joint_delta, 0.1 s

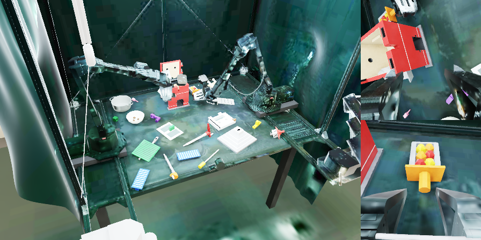R joints -13 25 41 -92 55 152, 244 -160 23, 86 7 -51, 9 -100 2, 37. L joints 1 -9 32 41 38 -2, 90 76 193, 40 -54 -74, -78 22 -59, 55. Camera -1021 484 936, 73 -30 -62, -38 -93 0

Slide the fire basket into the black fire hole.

R480510492486495514499
